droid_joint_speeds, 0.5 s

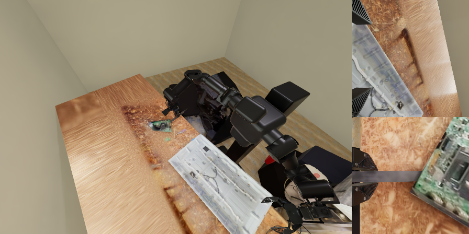R joints 55 -113 -35 -86 -96 76 8, 304 -515 49, -23 -5 -97, 20 -98 0, 21. L joints 27 24 75 -151 7 73 -87, 261 443 254, 74 -32 -60, -39 -92 2, 103. Camera 699 270 1139, -27 -56 -78, -90 43 0

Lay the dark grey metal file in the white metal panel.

[-0.58, 0.43, 0.38, -0.37, 0.16, 0.23, -0.12, 1.00, 0.00, 0.00, 0.00, 0.00, 0.00, 0.00, 0.00, 0.00]
